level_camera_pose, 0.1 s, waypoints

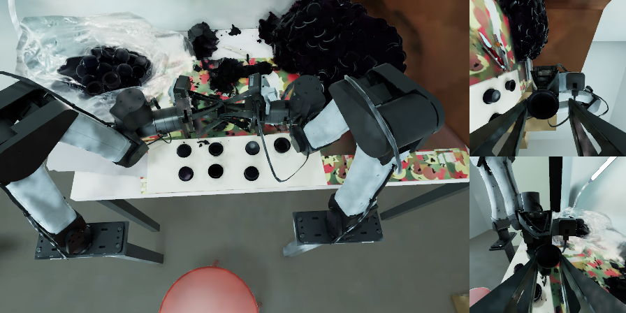R -22 568 361, -100 1 5, 5 2 100, 34. L -41 563 357, 98 0 22, 0 -100 1, 62. Camera 719, 0 92 39, 100 0 0
R495642340400501505505502600034 L490641339598500522500400501062

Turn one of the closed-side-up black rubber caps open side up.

R495641341400501505505501600030 L490641340597501523500400502051
